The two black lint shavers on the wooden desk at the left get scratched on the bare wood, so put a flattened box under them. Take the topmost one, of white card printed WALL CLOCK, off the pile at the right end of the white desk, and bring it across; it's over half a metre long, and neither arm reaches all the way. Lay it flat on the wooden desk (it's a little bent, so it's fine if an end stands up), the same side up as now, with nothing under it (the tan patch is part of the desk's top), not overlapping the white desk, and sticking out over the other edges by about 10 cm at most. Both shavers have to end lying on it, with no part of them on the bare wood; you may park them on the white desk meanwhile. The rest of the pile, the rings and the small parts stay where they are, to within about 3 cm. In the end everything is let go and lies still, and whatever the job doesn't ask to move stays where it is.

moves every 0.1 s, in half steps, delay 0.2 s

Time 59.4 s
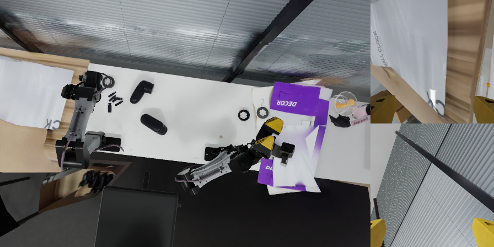C583 R594705268514414548554548569079 L404812312436575514572566478070

L607504528495516466500
L607504524493516467500
L608506519493516467500
L610506515491518467500
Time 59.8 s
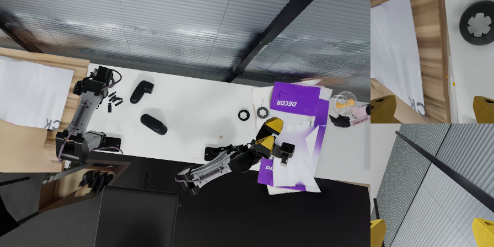C583 R594705268514414548554548569079 L417812315447584514579555473070

L612504511489518467500
L611504509489520467500
L613504507489520467500
L613502503487520467507
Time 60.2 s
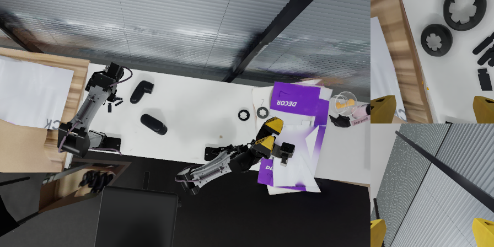C583 R594705268514414548554548569079 L431813318460591512585542467070

L613502503487520469507
L613502501487520469500
L612502499485522467510
L610502497485522469510
